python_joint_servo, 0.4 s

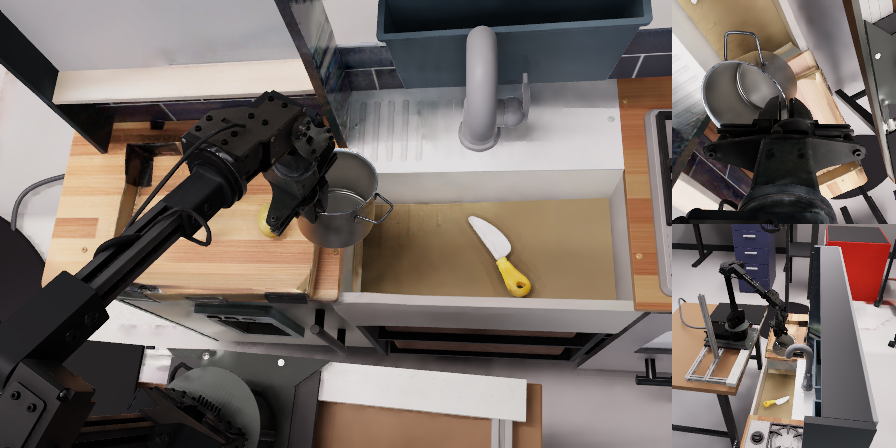R joints -24 -6 30 4 73 -89, 221 -83 133, -7 10 -99, -89 44 11, 9. Camera 10 -251 700, 31 23 -92, 11 -97 -20
arm.servo_j([-0.419, -0.102, 0.526, 0.070, 1.282, -1.556])
arm.gripper.move(0.009)

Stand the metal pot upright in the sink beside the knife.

arm.servo_j([-0.555, -0.009, 0.637, 0.003, 0.987, -1.689])
arm.gripper.move(0.000)
